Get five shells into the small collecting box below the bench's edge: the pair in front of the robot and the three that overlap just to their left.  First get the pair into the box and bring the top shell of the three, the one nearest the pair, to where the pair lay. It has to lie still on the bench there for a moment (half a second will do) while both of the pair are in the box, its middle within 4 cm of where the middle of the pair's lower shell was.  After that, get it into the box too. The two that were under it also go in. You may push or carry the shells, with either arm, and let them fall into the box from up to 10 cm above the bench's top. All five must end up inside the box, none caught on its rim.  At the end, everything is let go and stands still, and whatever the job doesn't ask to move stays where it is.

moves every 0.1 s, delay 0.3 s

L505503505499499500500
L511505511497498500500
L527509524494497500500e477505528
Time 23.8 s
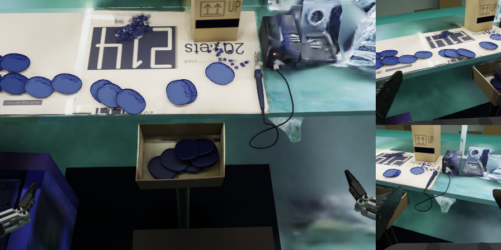C559 R585664331472523593596500529101e599678175 L423668329524525594597499476100e416679173

L538512534492495501500e467507547
L550516537490496500500
L552515540490497500500
L551519540489497501500e451483598
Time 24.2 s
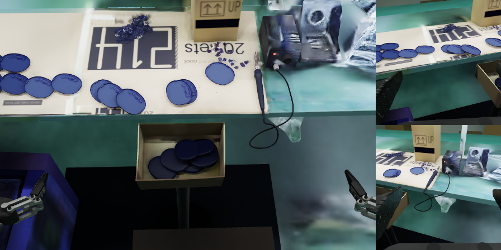C559 R585664331472523593596500529101e599678175 L429674338516535593599497484100e408680185

L548520541489496502500e477491603
L547518542490495502500
L547516543490495501500
L549516543490495500500e533502589
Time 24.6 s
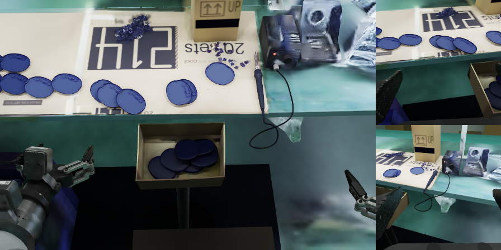C559 R585664331472523593596500529101e599678175 L449682356507551586600494495100e395678222

L545516544490494501500
L544517544489494501500
L544518543489494501500e552491564
L541518543490494501500e550482560
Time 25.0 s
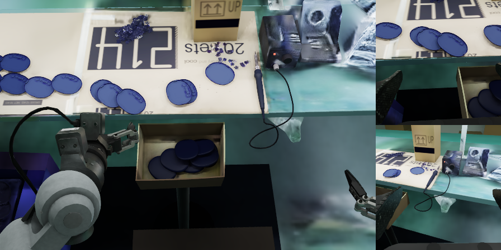C559 R585664331472523593596500529101e599678175 L464689371500562579600494504100e404679252

L540519543489493502500
L540520543488492502500
L541520543489493501500e556465547
L533518537490493501500e544460540
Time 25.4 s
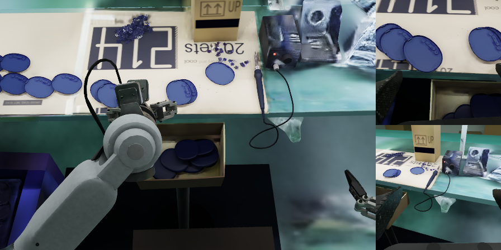C559 R585664331472523593596500529101e599678175 L484698391493575566599496516100e428673280

L524514532492494502500
L517509522494496501500
L509507513496497501500
L501504507e502483509
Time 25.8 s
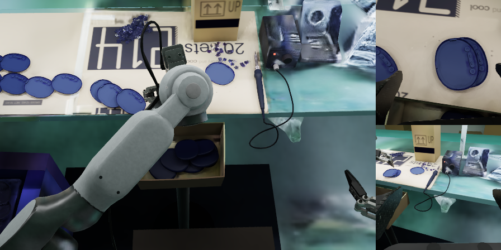C559 R585664331472523593596500529101e599678175 L497704404488582556597498523100e445664293

L500501502e495489506
L496498503
L498499501
hold
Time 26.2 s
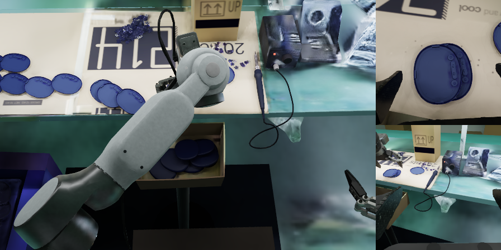C559 R585664331472523593596500529101e599678175 L499706407487584553597499525100e451658298

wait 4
L499504503
L498508505
L499514503
L501517500e492492504
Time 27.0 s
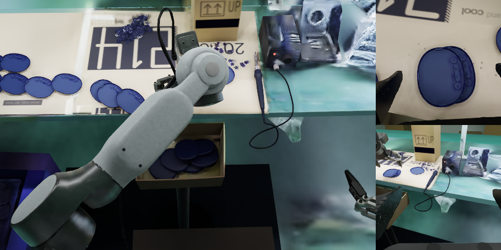C559 R585664331472523593596500529101e599678175 L499706408487584553597499526100e451656298

L503518498500500500493e491489505
L496511502501500502493
L501505502500501501484
L503500501499500500488
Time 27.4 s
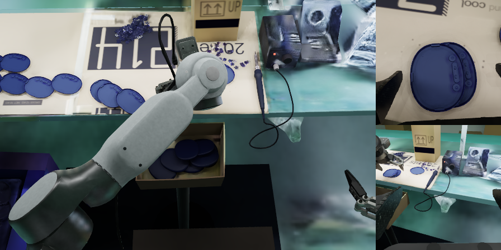C559 R585664331472523593596500529101e599678175 L499712408487584553597499526099e450655299

L504498500500500500460e497489505
L503499500500500499460e495490504
L499500501500501500471
L500501499500501500482
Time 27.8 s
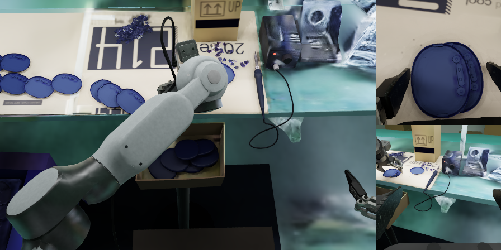C559 R585664331472523593596500529101e599678175 L499713408486584552596499526075e449653300

L501501499500500500482
L502501499500500500482
L501497497
L500493495
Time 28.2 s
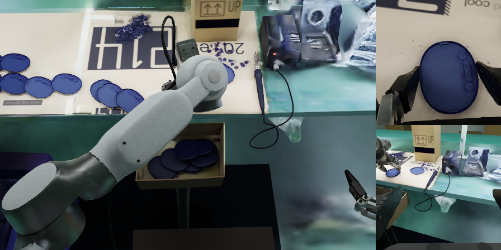C559 R585664331472523593596500529101e599678175 L499712409486584553597499526064e448651301

L499489483
L498487472e473494500
L498492459e465496497
L495493453
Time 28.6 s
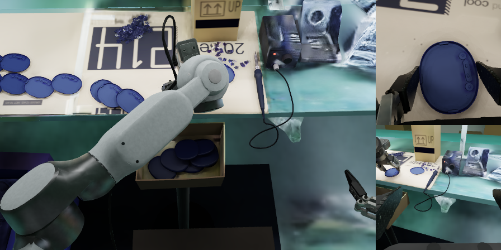C559 R585664331472523593596500529101e599678175 L498710406485584553596500526064e444651300

L499503447
L500511446500501499490
L499516453e477504491
L499519461e481498495
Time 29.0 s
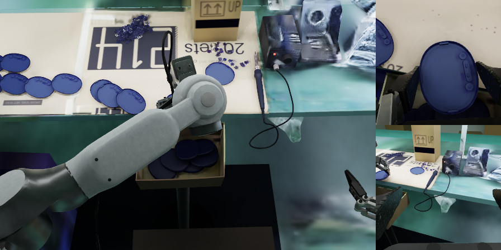C559 R585664331472523593596500529101e599678175 L496708388485584553596500527064e433652297

L498514476
L500510486
L500506494e498494502
L500503497e499492504
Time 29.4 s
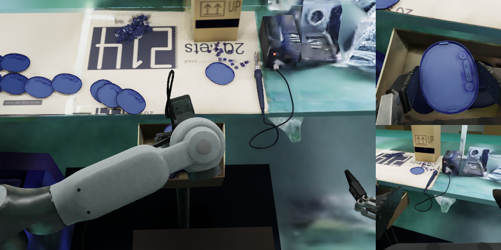C559 R585664331472523593596500529101e599678175 L496715372486584553596499527064e425654294

L499498501
L500498501
hold
hold
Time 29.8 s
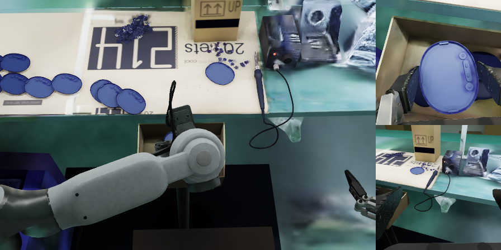C559 R585664331472523593596500529101e599678175 L496717371486584553596499527064e424653294

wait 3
L500500500500499500520
L500499500500499500520
L500494500500498501516e502483509
L499488501500496501505e503476512
L491476512501493501500
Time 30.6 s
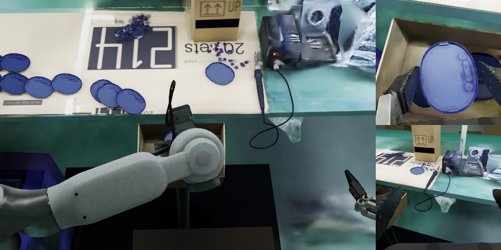C559 R585664331472523593596500529101e599678175 L496716371486584553596499527079e424651295

L484471517500489500500
L471472531501484500500e504456515
L461475543502482502500e506464511
L454487547501481502500
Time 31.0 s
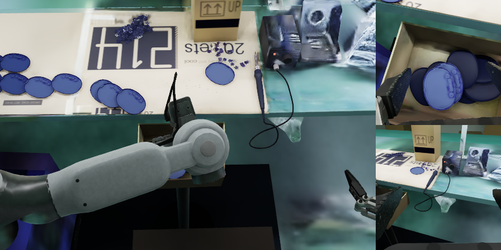C559 R585664331472523593596500529101e599678175 L493710372482585550593499537083e425643299

L455495546500481501500
L460503539500483500500
L467504534500485500500e516488506
L477505522500490500500e513486506
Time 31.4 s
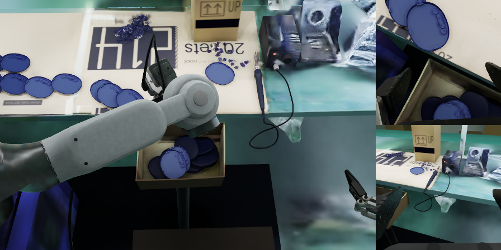C559 R585664331472523593596500529101e599678175 L476704389468584544581500559083e428632303

L482501517501494501500
L491502507500497500500
L498501502
hold
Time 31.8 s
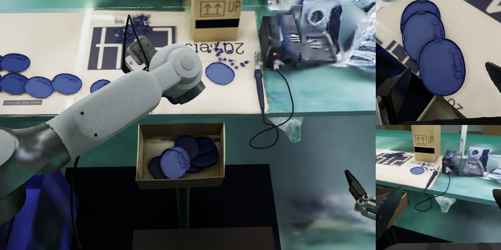C559 R585664331472523593596500529101e599678175 L466705399462584539571499570083e432629304

hold
L500505498
L499509496
L499515496
L499519498e503499501
L499517499500500501496e505496502
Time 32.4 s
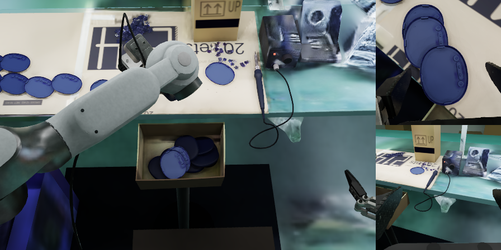C559 R585664331472523593596500529101e599678175 L466706399462584539571499571083e433629305

L497509501
L498504501500499501463
L499502500500499500465
L500502499500500500475
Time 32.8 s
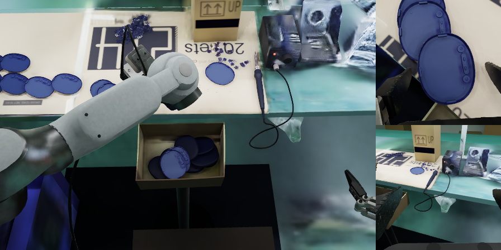C559 R585664331472523593596500529101e599678175 L466712399462584539571499570080e434629305

L500502499500500500482
L499502499500500500482
L499502499500500500482
L502498500500503500490
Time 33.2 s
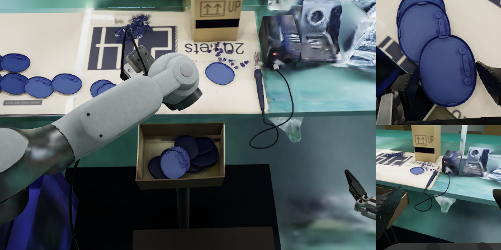C559 R585664331472523593596500529101e599678175 L466712399462584539571499571064e434629305

L505493500500505500490
L519489504500511500490
L532485509500517500490e502484502
L543487511501522500490e506486503
L548490512501524500490
L550498510500524500490
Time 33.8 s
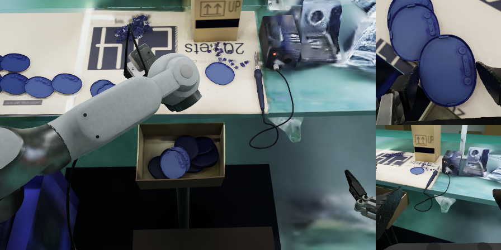C559 R585664331472523593596500529101e599678175 L472710400469584543581500559064e433627305

L548500511501524501490
L537504510501519501490
L527507508500515500490e508511500
L514508506500510500490e502513499
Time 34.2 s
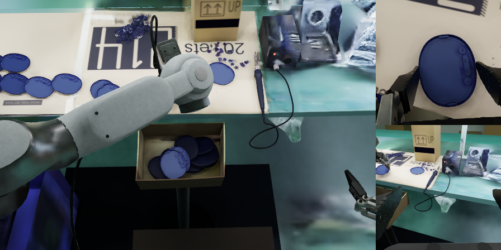C559 R585664331472523593596500529101e599678175 L493709405486584552596499526064e436625306

L507511501500505499490
L502505501500502500521
L499501501500500500521
L499500501500500500517
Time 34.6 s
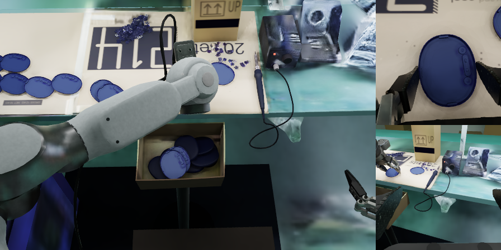C559 R585664331472523593596500529101e599678175 L501712407495584554599499511064e439628306

L500500500500500500505
hold
hold
hold
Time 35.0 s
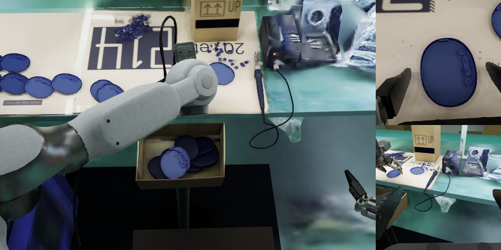C559 R585664331472523593596500529101e599678175 L501713408495584554599499510084e439628306

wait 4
L501500501500500500494
L501501502500500500494
L502501501500500500463
L502501500500500500466
L502501500500501500476
L502501499500501500482
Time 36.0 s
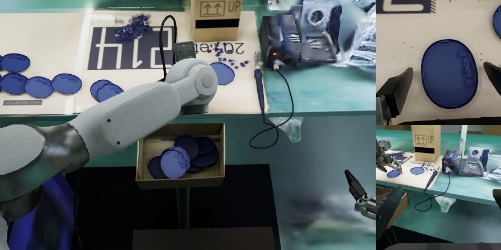C559 R585664331472523593596500529101e599678175 L501713408495584554599499511070e439628306

L502501499500500500482
L501501499500500500482
L500497497
L499492495
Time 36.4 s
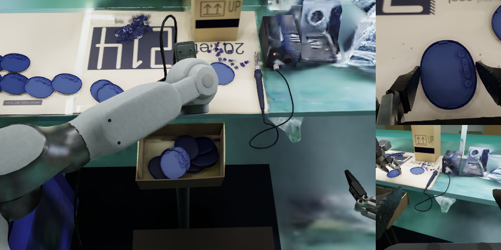C559 R585664331472523593596500529101e599678175 L501712408495584555599500510064e439628306

L496488482500499500490
L494483473500498500490
L493487460500498499490e468505492
L492491452501498499490e465510490
L492503446500498499490
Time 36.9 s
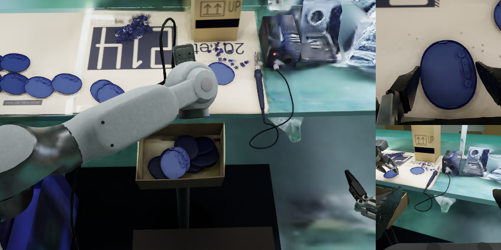C559 R585664331472523593596500529101e599678175 L499710401493584553599500513064e433628305

L494508445500499499490
L494513453500499500490
L493518461500499500490
L496515475
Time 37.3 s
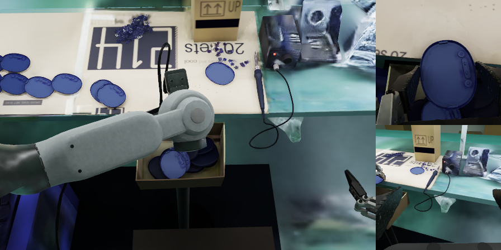C559 R585664331472523593596500529101e599678175 L495710381491584554599499517064e422631301

L496511485
L498503495e500494501
L498500499e502492502
L499496503
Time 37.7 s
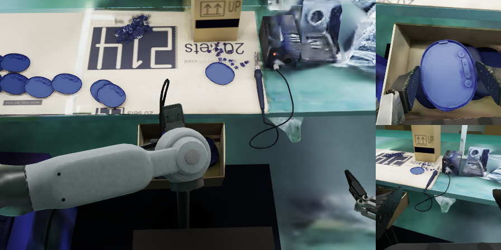C559 R585664331472523593596500529101e599678175 L494716370491584553598499518064e417633298

L501496502
L501497502
L501496502
L501497501
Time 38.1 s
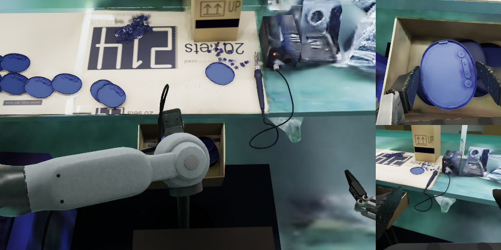C559 R585664331472523593596500529101e599678175 L493717369491584553598499518064e417632298

L501498501
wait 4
L499500500500499500527
L500499500500499500527
L499495500500498500522
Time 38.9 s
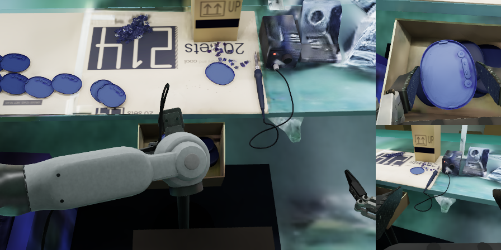C559 R585664331472523593596500529101e599678175 L493716369491584554598499518064e417632298

L498491501500497500507e504485504
L491482508500495500500e502478504
L484475516501493501500
L471477527501490501500
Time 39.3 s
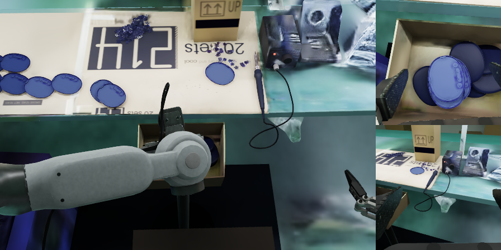C559 R585664331472523593596500529101e599678175 L493714369489584553598499522090e417629299

L464482533501488500500
L457487537500486500500
L458492537500487500500e500488501
L457495538500487501500e503489502
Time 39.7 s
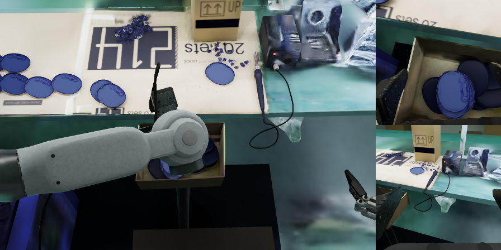C559 R585664331472523593596500529101e599678175 L484706378483584552595499532090e417624300

L456497538501487501500
L458501537501487500500
L457504536500486500500
L463506530499488500500
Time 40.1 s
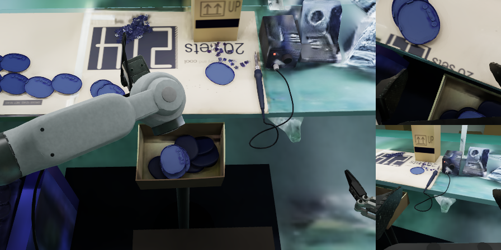C559 R585664331472523593596500529101e599678175 L467704392474584548588499548090e418621300

L469507526500490500500
L479507517500493500500
L486506510499495500500
L494504504
